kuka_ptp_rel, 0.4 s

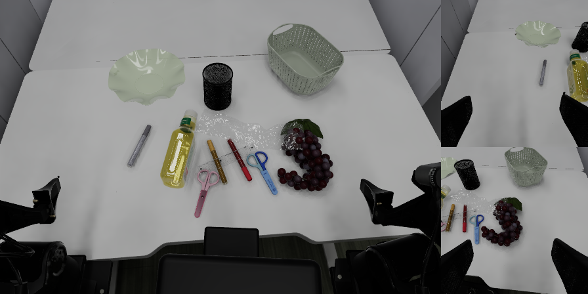R joints 16 2 -26 -3 65 3, 106 -293 241, 82 16 -54, 18 -98 -1, 88. L joints -2 -2 -27 2 65 -2, 98 315 241, 84 2 -54, 3 -100 0, 100. Camera -114 -1 697, 54 -1 -84, -1 -100 1

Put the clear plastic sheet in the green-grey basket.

R: PTP_REL {A1 2.03, A2 10.31, A3 -5.67, A4 -0.43, A5 -0.06, A6 -2.49}
